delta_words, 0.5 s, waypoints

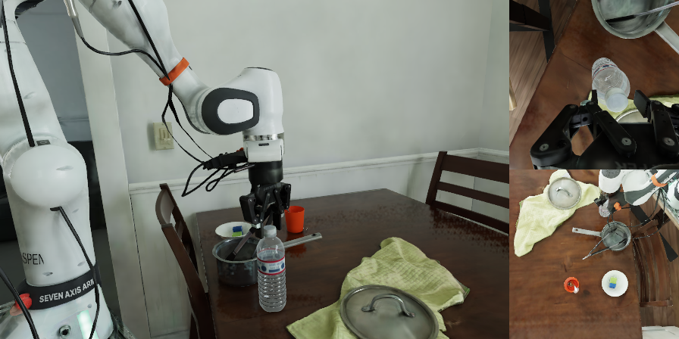R 17 284 655, 0 100 0, 71 0 70, 56. Camera 478, -1 21 98, 100 5 0

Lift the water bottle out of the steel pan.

R up 41 tipaway 0 open 2
